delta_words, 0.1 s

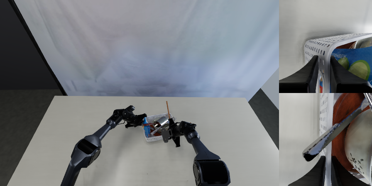R 199 850 430, -17 94 30, -20 -33 92, 7. L 25 860 518, 57 78 27, 77 -62 16, 14. Camera 942, 1 74 68, 100 -1 0

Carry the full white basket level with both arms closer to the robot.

R left 1 down 3 near 2 tipaway 0 close 7 L left 2 down 3 away 1 ccw 1 close 8
